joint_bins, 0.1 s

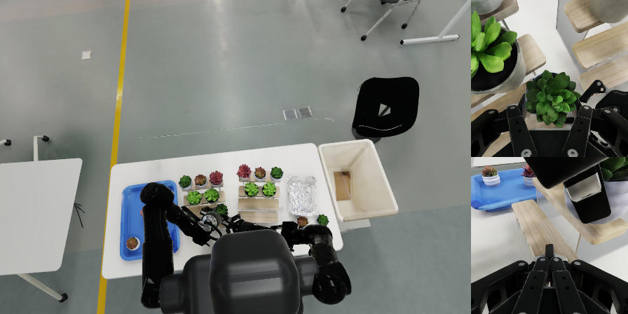R joints 31 -3 -12 58 -129 -28 -7, 256 74 68, 32 85 -42, 94 -35 0, 0. L joints -91 1 43 -114 -138 -26 -43, 297 80 137, 44 -23 -87, -46 -89 0, 61. Camera 24 4 1356, 41 0 -91, -4 -100 -1

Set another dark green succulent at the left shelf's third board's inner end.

128 128 128 128 128 128 128 0 128 128 128 128 128 128 128 141
